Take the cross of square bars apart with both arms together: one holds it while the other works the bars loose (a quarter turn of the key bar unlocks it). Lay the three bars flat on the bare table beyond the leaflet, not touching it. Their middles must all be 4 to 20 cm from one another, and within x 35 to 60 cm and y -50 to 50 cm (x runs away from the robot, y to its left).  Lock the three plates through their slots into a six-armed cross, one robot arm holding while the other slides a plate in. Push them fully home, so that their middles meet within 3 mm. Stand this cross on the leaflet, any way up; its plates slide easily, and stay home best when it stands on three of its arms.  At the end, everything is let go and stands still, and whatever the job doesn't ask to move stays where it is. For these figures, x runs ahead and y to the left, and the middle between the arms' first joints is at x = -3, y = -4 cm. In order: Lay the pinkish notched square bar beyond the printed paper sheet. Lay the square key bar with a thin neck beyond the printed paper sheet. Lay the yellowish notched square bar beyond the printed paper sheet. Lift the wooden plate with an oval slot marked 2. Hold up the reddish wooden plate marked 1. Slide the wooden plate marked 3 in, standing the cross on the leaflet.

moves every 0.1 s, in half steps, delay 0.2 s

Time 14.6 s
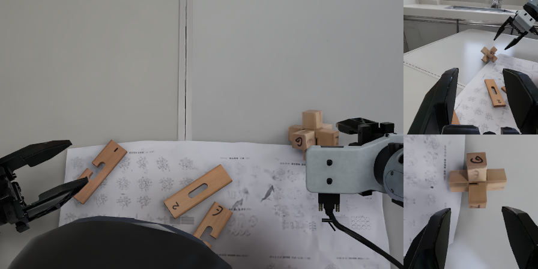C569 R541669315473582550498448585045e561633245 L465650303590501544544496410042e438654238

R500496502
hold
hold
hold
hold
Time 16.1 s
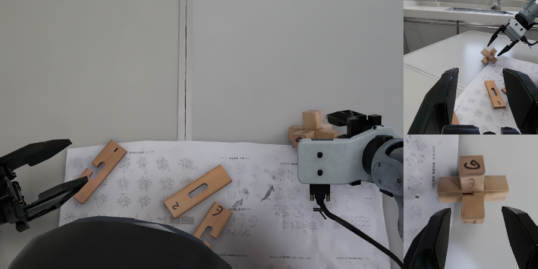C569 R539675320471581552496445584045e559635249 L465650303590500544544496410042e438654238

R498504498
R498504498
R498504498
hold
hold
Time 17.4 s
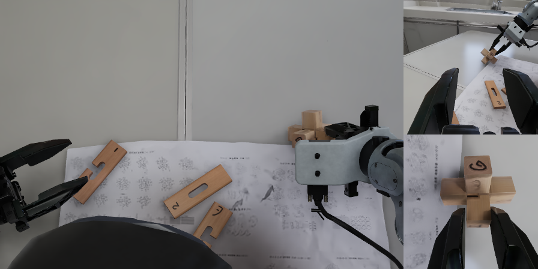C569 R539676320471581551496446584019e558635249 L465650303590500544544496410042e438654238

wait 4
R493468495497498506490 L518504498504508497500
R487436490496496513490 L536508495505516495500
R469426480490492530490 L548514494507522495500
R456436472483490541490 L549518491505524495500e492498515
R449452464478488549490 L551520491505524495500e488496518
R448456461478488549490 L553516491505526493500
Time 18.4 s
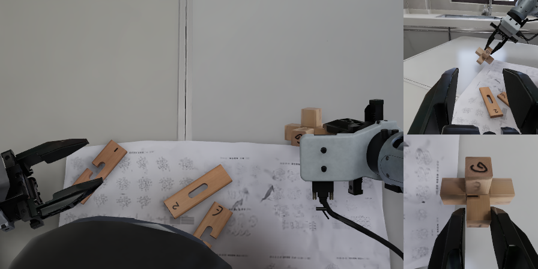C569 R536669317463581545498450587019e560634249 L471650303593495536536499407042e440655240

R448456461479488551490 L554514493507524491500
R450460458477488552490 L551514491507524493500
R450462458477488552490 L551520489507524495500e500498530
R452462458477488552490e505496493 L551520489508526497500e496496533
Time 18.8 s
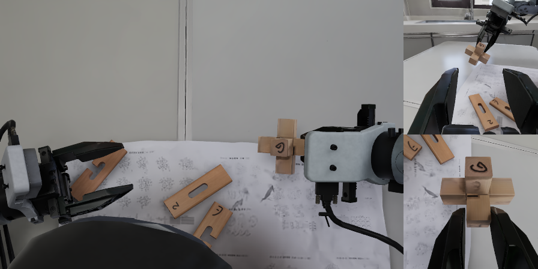C569 R527662311438572531504463593019e560634249 L479652302597489522522502403042e440655245

R452462460477488552490e507494493 L551518489505526495500
R452464456474488550490 L553514491505524491500
R446464457475488552490 L551516489505524491500
R450464456475488552490 L551520489507524495500e518496542
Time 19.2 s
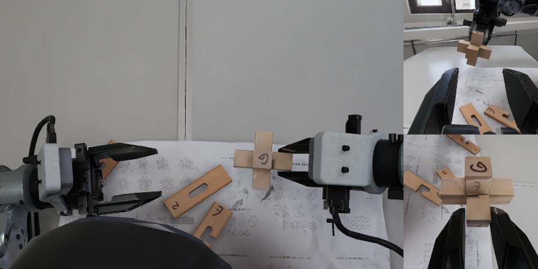C569 R519656304418554518506477597019e560634248 L488654300599486507508507401042e441654250

R466472470484490534490 L533518492504518499500e504494530
R486482486492496517490e506494497 L517512492500510500500
R497492494e510490499 L505502495
R497496494
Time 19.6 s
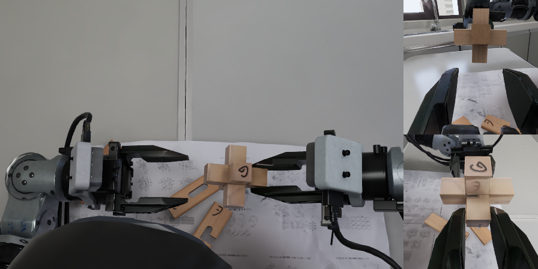C569 R512651298406534508505491599019e558636247 L495657299598483495496510401042e444654256

R494494497
R496494499
R498496498
hold
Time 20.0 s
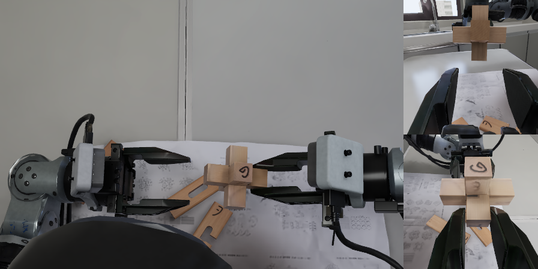C569 R511651298406533508505492600019e559635247 L495657299598482494496510401042e444654256

hold
hold
hold
L520496499
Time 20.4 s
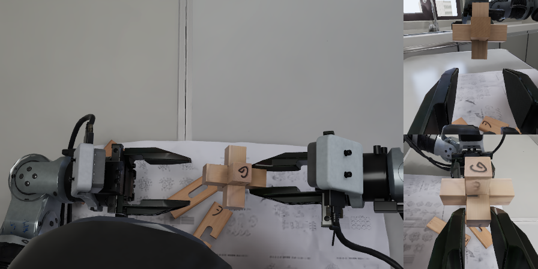C569 R511650298406532507505492600019e559635247 L495657298598482494496510401042e444654256

L540492497
L552490493
L550494493e505500505
L546496494e501498508
L544496494
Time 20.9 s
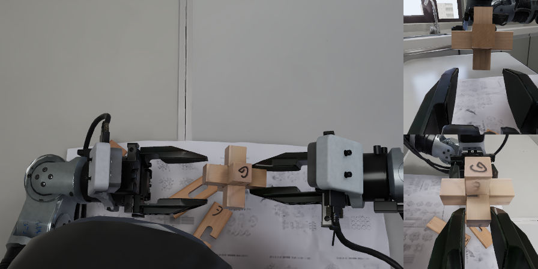C569 R511650298406532507505492600019e559635247 L501655298598481495497509400042e446655256

L529492494
L516496496
L506502497
L504502497
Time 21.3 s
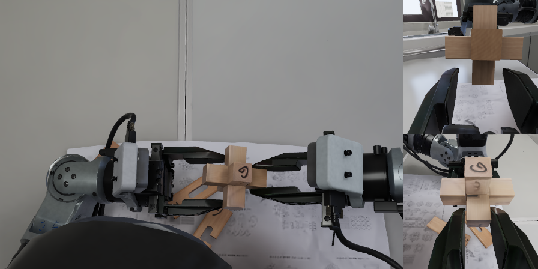C569 R511650298406532507505492600019e559635247 L507654298598481495496509401042e446654257

hold
hold
hold
hold
hold
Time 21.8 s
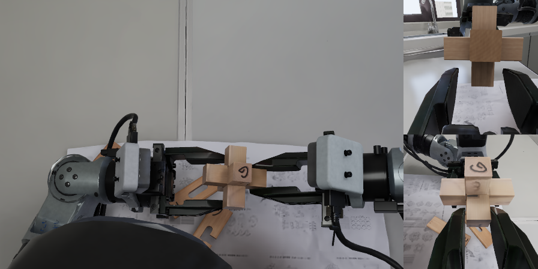C569 R511650298406532507505492600019e559635247 L507654298598482494496510401042e446654257

hold
L500500500500500502460
L500500500500500502460
L500500500500500502472
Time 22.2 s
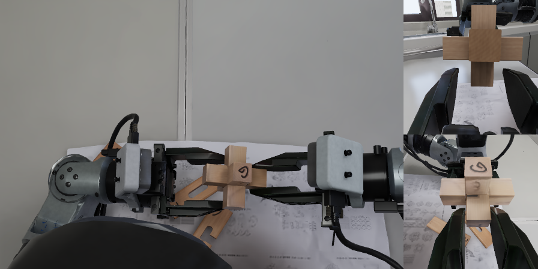C569 R511650298406532507505492600019e559635247 L508654298598482494496510401036e446654257

L500500500500502500482
L498500500500502500482
L498500500500500500482
hold
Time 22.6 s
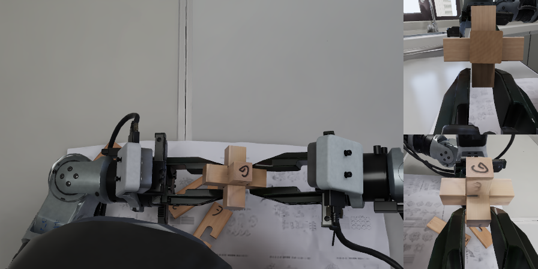C569 R511650298406532507505492600019e559635247 L508654298598483494496510401019e446654257

hold
hold
hold
R501500504496508497490 L501502508499486494490
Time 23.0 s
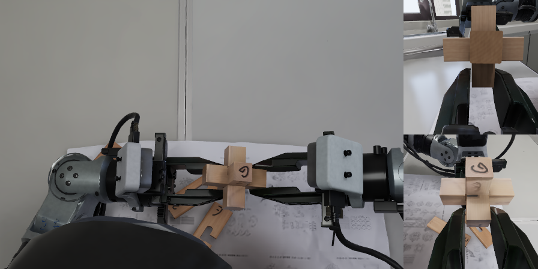C569 R511650298406532507505492600019e559635247 L508654298598483494495510401019e446655257

R499500508491518493490 L504502514498474488490
R499500510487524490490 L503502520496466484490
R498498512485528490490 L503500520496464484490
R500498514485528490490 L503500522496462486490
R500498514487528490490 L503502520494462487490
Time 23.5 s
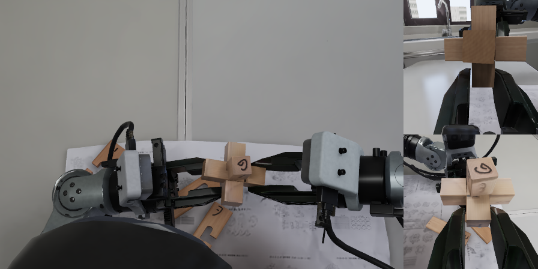C569 R511651299408537514514497599019e561634246 L508655300597476508510507401019e449656253

R500498514487528490490 L503500520494462489490
R500498512486528488490 L503502520490462489490
R500498514486530488490 L503502520491462491490
R501498510491520491490e505490505 L502500514493474495490e515500480
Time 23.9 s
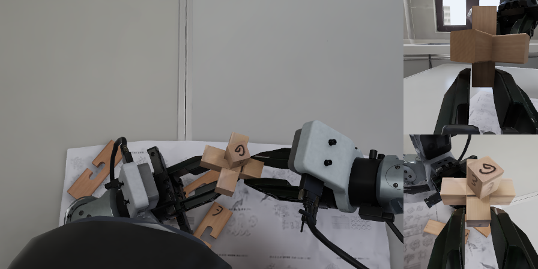C569 R510651301414545525530504595019e562632245 L509655303590470531533502406019e453657247

R501498506496510497490e504492503 L501500506498488498490e499500492
Re502496502 Le488500504
R501500506496510497490 L503502506494486497490
R501498508497510494490e499498506 L503502506493486495490e501500492
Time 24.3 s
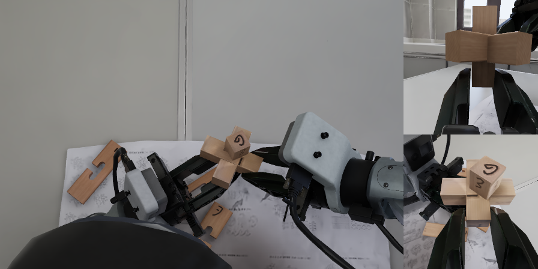C569 R510650302419550531539507592019e563631245 L509655305584469544546499411019e455657244

R503498506497508496490e499498504 L503500504496490497490e496500497
R501498508495512495490 L503500506496484499490
R501496508496510497490e497500508 L503500506494486497490e501500492
R503498506497508496490e499500506 L503500504496490497490e497500496
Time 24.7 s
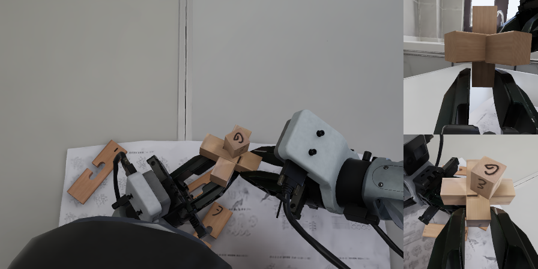C569 R510651302422552533544509590019e563630246 L509655306581469550551496414019e454657243

R501498508496512497490 L503500506494484499490
R501496508496512497490e497500508 L503500506494486497490e503500494
R503498506496508497490e497500506 L503500504496490499490e496500499
R503498508495512495490 L505502505494486499490
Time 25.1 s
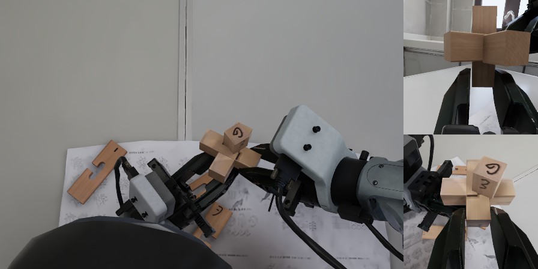C569 R510650303425555536549510587019e563630247 L509655307576469558559493419019e454657242

R501498508497510494490e495502511 L503502506494486497490e501500494
R503498504497508496490e497502506 L503502504494490499490e498500498
R503498506493512495490 L503502506492484499490
R501496508496512497490e492502513 L503500506492486499490e501500494
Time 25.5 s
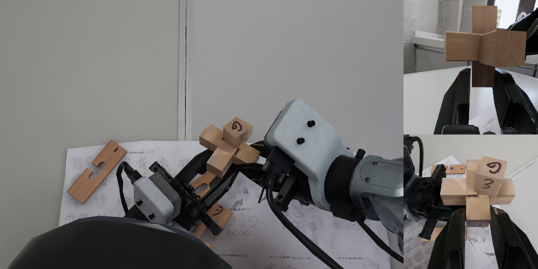C569 R510650304428558538554511584019e562630249 L509655308571471564564490424019e454657241

R503500506496508497490e495502509 L503502504494490499490e498500500
R503500508495512495490 L504504503492486501490
R501498508496510497490e490504515 L503504506492486499490e504500497
R501500506498508498490e493502509 L503502504494490499490e496500503
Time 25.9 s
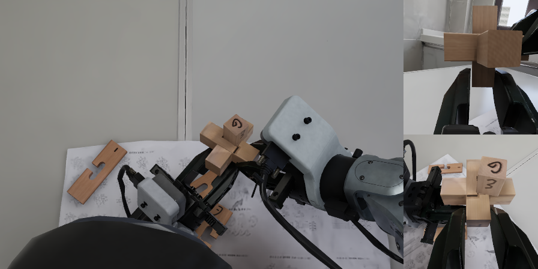C569 R509650304432561540558512580019e561631251 L509655309566473570569488429019e453657241

R503500508493512495490 L504504503492486501490
R501496508495512495490 L503502504492486499490
R503496504496508497490 L502502502494490499490
R504492503 L506506497
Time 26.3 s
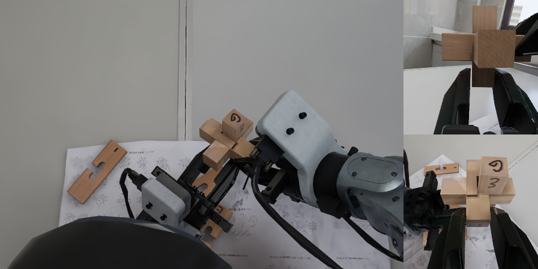C569 R509650305435563542563513577019e559631253 L509655311560475576575485436019e453657241

R503484508 L504504497
R501476510e510476511 L502504498
R502472512e512472513 L502508498
R499478510 L502510500
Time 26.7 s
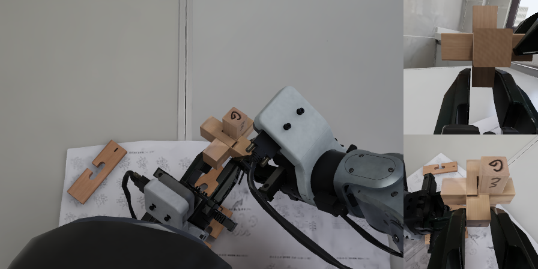C569 R509649305437566542564514575019e558631256 L509655311558474577576485437019e454657241

R498482512504502503490 L498514502
R501496504
R503498506 L502496498
R505500505 L502496498
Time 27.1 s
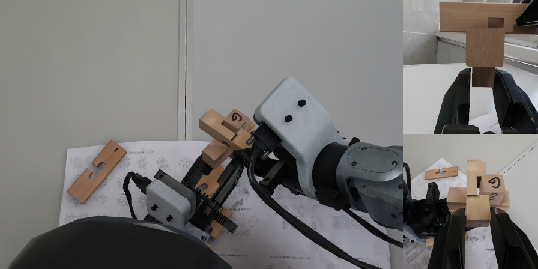C569 R509646306437565543564513576019e559628257 L509656311558477578577484438019e454657240

R503500506
R503500506 L500496500
R503500504
hold
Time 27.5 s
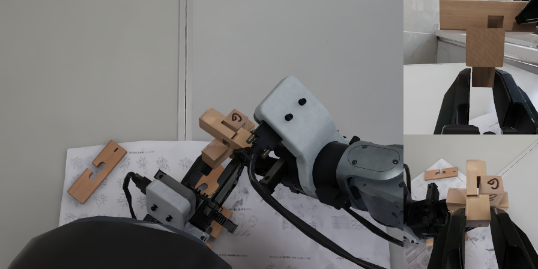C569 R509646306437565543564513575019e559628257 L509656311558477578577484438019e454657240

hold
R499474506
R497446510
R508440531
R521454548e515432522
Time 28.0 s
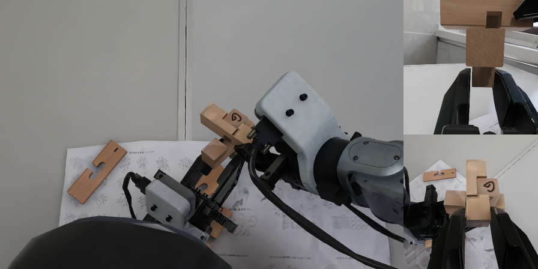C569 R509643307437564544565512575019e559626259 L509656311558477578577484438019e454657240

R536490576498504500490e516440512 L478500503
R539514594500506502490 L456502506
R516558589506520501490 L439502510
R498586577514534498490 L433502513
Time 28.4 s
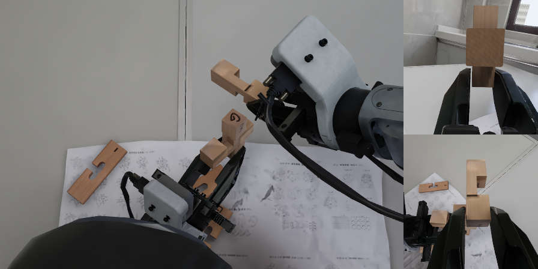C569 R512635317437564544565512575019e559618264 L507656311559477578577485438019e453657240

R471600556520540501490 L431500513
R471594556524546499490 L431502513
R469588553526544499490 L431500513
R466586551526542497490 L429500514
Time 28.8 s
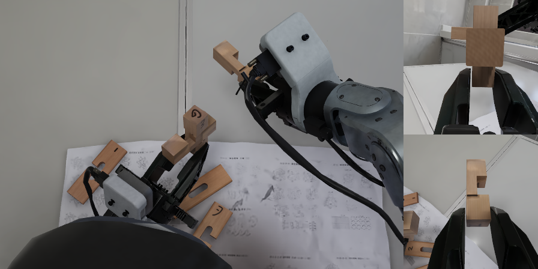C569 R511652329447561558578510561019e553627264 L497657312559477577576485437019e446656239

R479590541520534495490 L451500509
R482588531518526496490 L473498506e497498494
R492586519512514496490e453532484 L488500504
R493582507508504497490 L491502505
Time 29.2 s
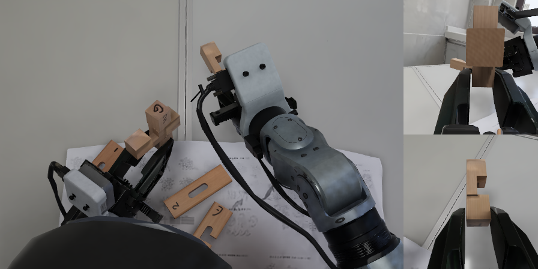C569 R506669336463554576591504542019e542640261 L488657314559477577576485437019e441655239

R496558503506498497490 L494506503
R496538503506496497490 L494506503
R490518499504496499490 L496504503
R488506498 L496504501
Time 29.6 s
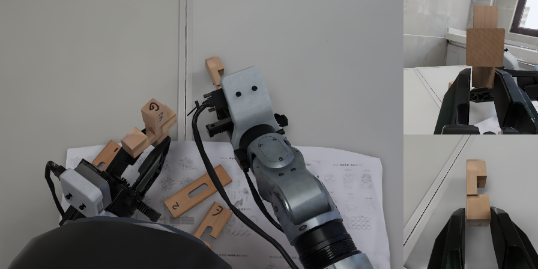C569 R506682338469552579593501536019e536644260 L487656314558476578577484438019e442655238

R486496498
R486496498
R486496498502494500490
R486496498
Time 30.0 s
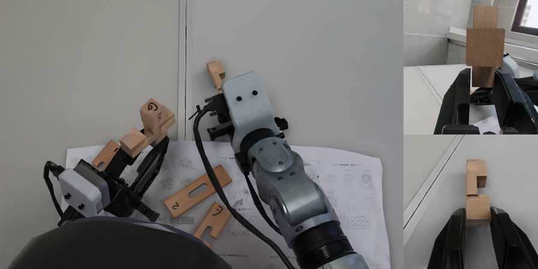C569 R507684338469552580593501536019e535644260 L486657314558476578577484438019e442655238

R488496498
R492496499
R494496501
R496496501
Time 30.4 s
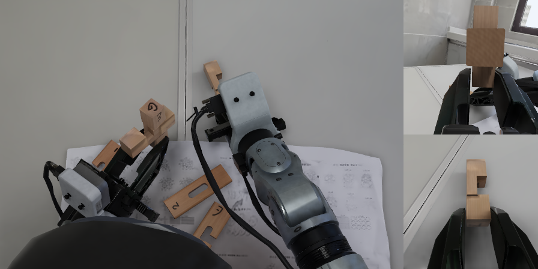C569 R506684337468552579593500537019e535644260 L486657314558476578577484438019e442655238

hold
hold
hold
hold
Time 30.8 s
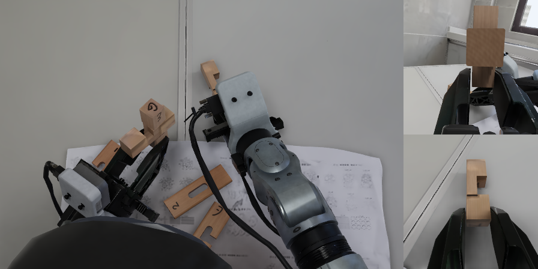C569 R505684337467552579592500538019e535644260 L486657314558477578577484438019e442655238

R500500500500500500540 L508500503
R502500500500500500540 L515500506
R513476464500500500540 L523500507
R525452430500500500536 L527502506
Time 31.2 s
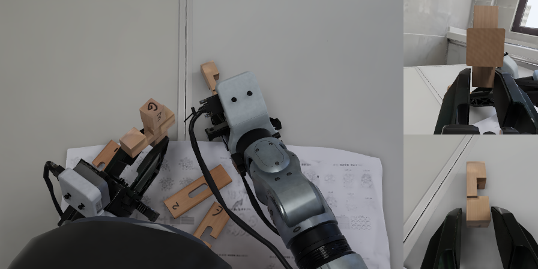C569 R505684337467552579592500538035e536644259 L487656314557476578577483438019e442655238

R528428405502500502522 L529502506
R519416403503498504510 L527504506
R518406407499494504500 L527504504
R516402411494488501500 L527502504
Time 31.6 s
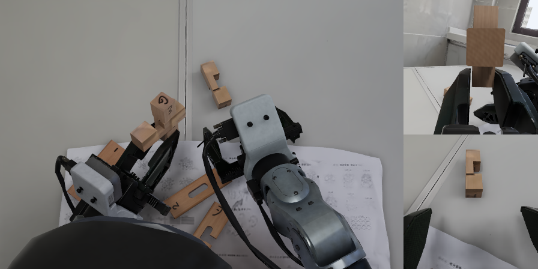C569 R510677325468552579593499538080e544646250 L490656316557476579577483439019e444656240

R499394434484470498500 L529500504
R486390453473456496500 L529500506
R472398475465444493500 L529502506
R471414482457442494500 L529502506
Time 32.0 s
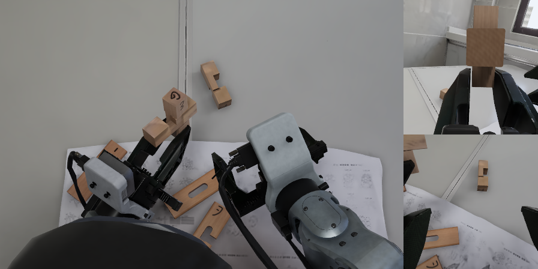C569 R511658314460555573588500548081e552641247 L493656317557476579578483439019e447656242

R468468500459458493500 L529502504
R457510514465472497500 L529500504
R467530512478486499500 L522500501
R492518513490498499500 L516500500
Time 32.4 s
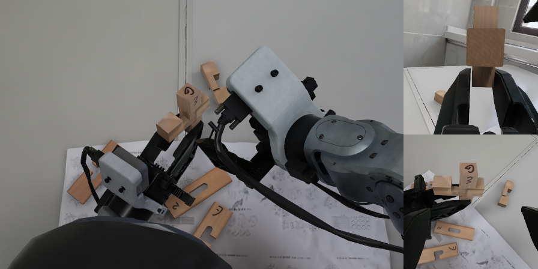C569 R503643313443568546567506574081e553626266 L497657319557476579578483439019e449657244

R503508506496504503500 L510500499
R505500507 L510498499
R505498507e508494497 L508496497
R507496507e508492497 L508496497
